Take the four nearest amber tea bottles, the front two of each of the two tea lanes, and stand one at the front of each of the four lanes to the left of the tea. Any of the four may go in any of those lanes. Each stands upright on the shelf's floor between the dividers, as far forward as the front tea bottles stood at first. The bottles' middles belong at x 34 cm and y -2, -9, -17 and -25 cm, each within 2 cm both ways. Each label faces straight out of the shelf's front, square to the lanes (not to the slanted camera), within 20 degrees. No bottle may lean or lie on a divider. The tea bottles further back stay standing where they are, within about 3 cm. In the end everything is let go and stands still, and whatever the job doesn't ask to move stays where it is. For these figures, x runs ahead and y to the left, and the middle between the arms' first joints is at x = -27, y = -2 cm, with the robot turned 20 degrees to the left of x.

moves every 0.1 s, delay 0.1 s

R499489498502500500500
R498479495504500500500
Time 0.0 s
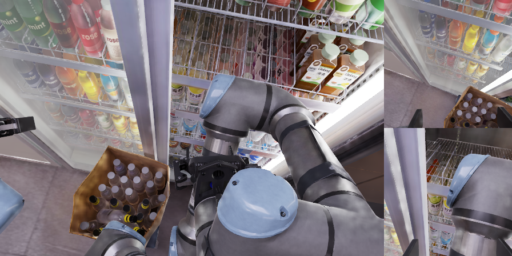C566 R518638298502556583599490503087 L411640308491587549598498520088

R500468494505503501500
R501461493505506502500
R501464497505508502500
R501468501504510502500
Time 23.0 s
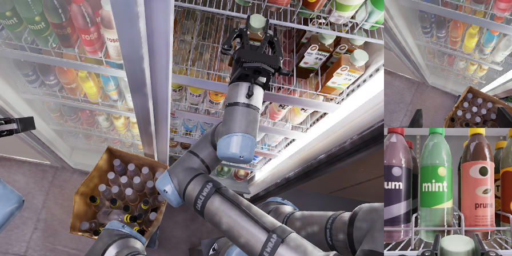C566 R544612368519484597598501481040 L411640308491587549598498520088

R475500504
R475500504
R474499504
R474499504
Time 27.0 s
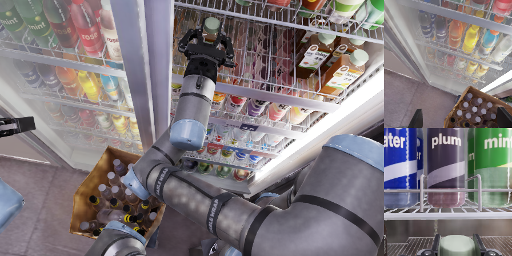C566 R521627379519492598598501481040 L411640308491587549598498520088

R500504502
R500504502
R500503501498500500490
R500502501
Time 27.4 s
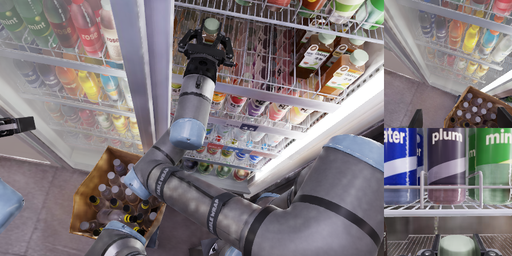C566 R521628379519493598598501481040 L411640308491587549598498520088

R500502501
hold
hold
hold
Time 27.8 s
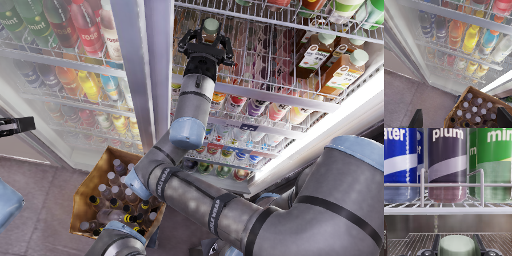C566 R521629379519494598598500481040 L411640308491587549598498520088

R501500500500500500514
R501499500500500500514
R500499494501500500514
R499499488501500500514
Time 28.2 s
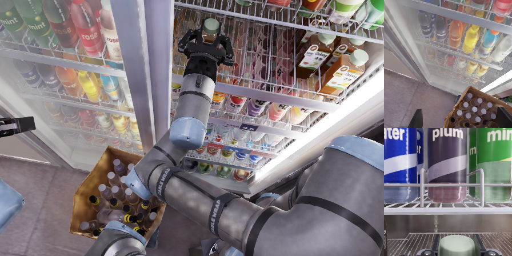C566 R521629379519494598598500481040 L411640308491587549598498520088

R498498482502500500514
R496498478
R496498476
R496498476502500500500
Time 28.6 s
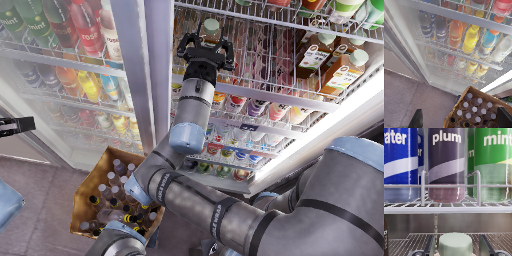C566 R521629376519493598598501481054 L411640308491587549598498520088

R501499477
R505499478
R511499483501501499500
R516499486
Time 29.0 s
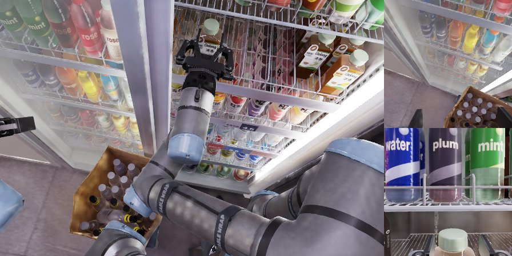C566 R521628370519492598598501481054 L411640308491587549598498520088

R520499490
R522499492501501500500
R523500493
R524500494
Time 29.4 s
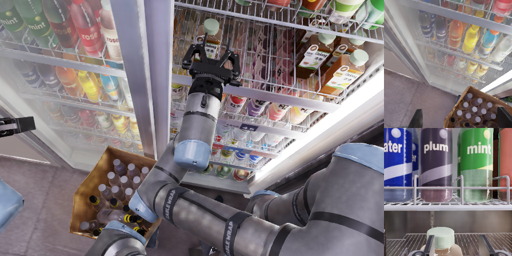C566 R525628368520491598598500480054 L411640308491587549598498520088

R524500494501501500500
R524500494
R524500494
R524500494501502500500
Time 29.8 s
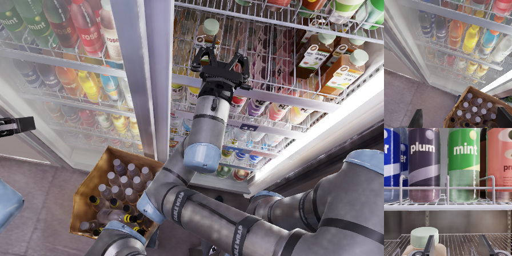C566 R531628366521491597598500479054 L411640308491587549598498520088

R524499494
R524499495
R524499495
R524500495
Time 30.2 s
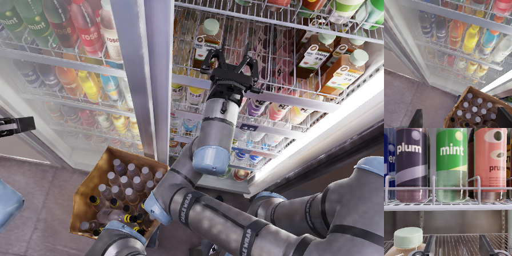C566 R537628365522490597598501478054 L411640308491587549598498520088

R524500495500501500500
R524500495
R524500495500502500500
R524500494
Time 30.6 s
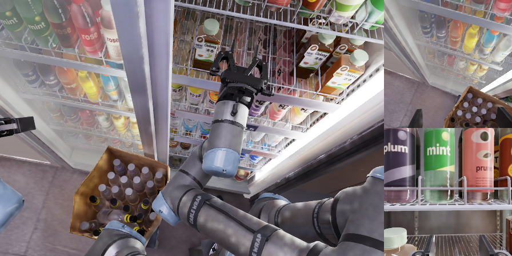C566 R543628364523490597597501477054 L411640308491587549598498520088

R524500494
R524500494
R524500495501501500500
R524500495
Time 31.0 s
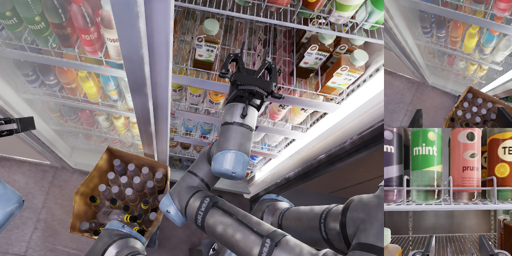C566 R548628362524490597597501476054 L411640308491587549598498520088

R524500495
R524500495501501500500
R524500495
R524500495500502500500
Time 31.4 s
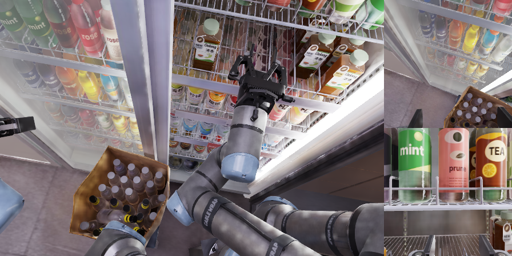C566 R554628361525489596597501475054 L411640308491587549598498520088

R524500495
R524499494
R524499494501501500500
R524500494
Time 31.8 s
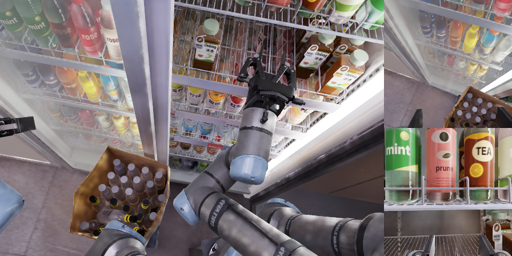C566 R560628360526489596597501474054 L411640308491587549598498520088

R524500495501501499500
R524500495
R524500495500502500500
R524500494
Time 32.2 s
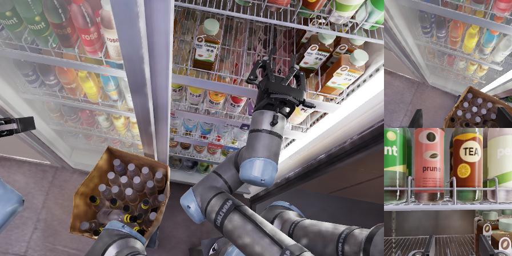C566 R566628358527489596596500473054 L411640308491587549598498520088

R524500494
R524500494
R524500493500502500500
R524500493
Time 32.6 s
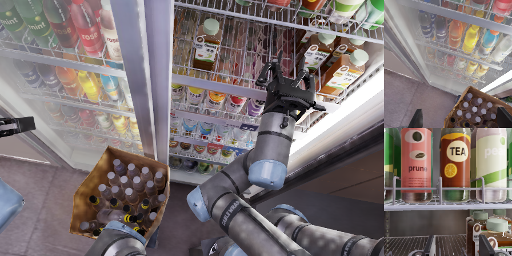C566 R572628357528489595596501472054 L411640308491587549598498520088

R524500493
R524500494
R523500493499501500500
R523500493498502501500
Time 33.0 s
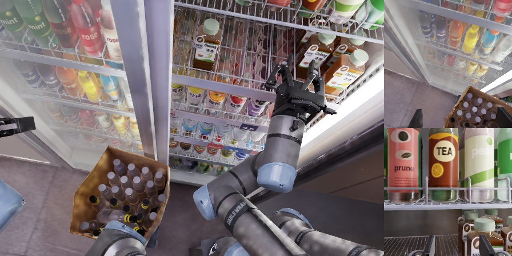C566 R577628355529489595596501471054 L411640308491587549598498520088

R523500492
R523501492
R524501492498502501500
R524501492
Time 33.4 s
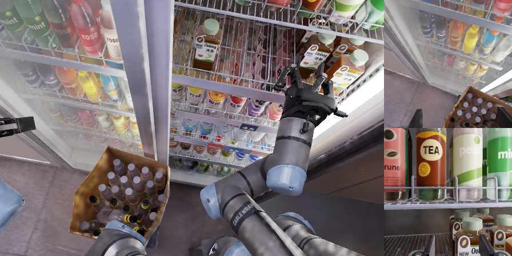C566 R583628354531490595595501469054 L411640308491587549598498520088

R524501492498502501500
R523500492
R523500492498502501500
R522500491497502501500
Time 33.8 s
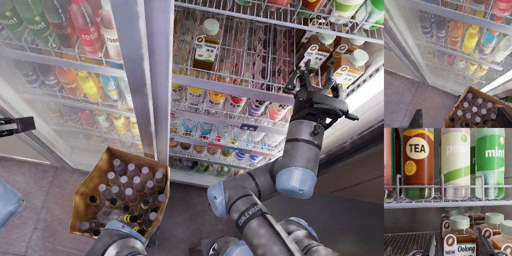C566 R589628352532492594595501468054 L411640308491587549598498520088

R523501491497502501500
R523500491497502501500
R523500491497502501500
R522499491
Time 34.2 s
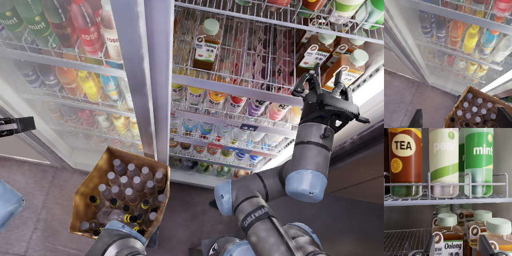C566 R594629350534495594594501466054 L411640308491587549598498520088

R521499492
R519499492498501501500
R517499493
R516499494
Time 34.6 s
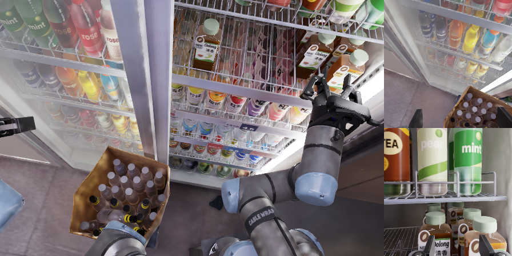C566 R599629347535497594594501465054 L411640308491587549598498520088

R514499495498501500500
R513499495
R512499496
R511499496499501500500
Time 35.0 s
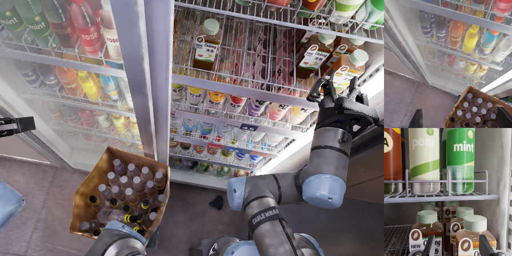C566 R603629346535499593593501465054 L411640308491587549598498520088

R510499496
R509499497
R508499497499501501500
R507499498
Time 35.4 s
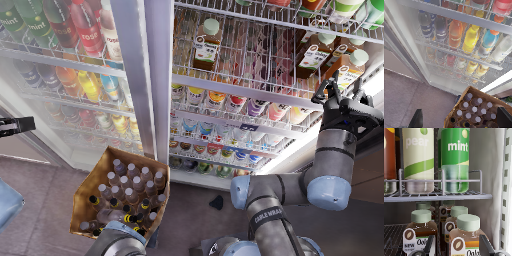C566 R606629345536499593593500464054 L411640308491587549598498520088

R506499498
R506499498
R505499498
R505499498
